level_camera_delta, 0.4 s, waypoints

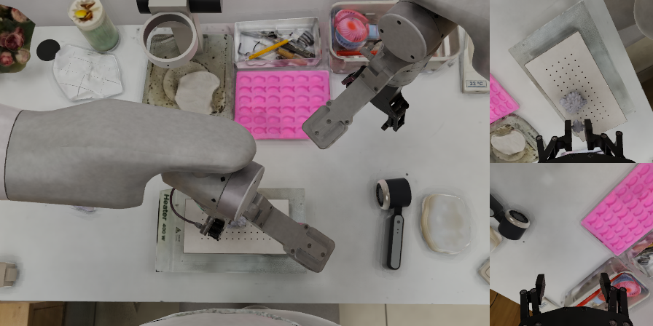R 171 656 252, 1 100 0, -69 1 73, 70. L -47 666 89, 0 100 -1, -48 -1 -88, 16. Camera 878, -3 97 24, 100 4 0

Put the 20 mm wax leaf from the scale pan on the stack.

R499500500500501500501 L505506501501500500493
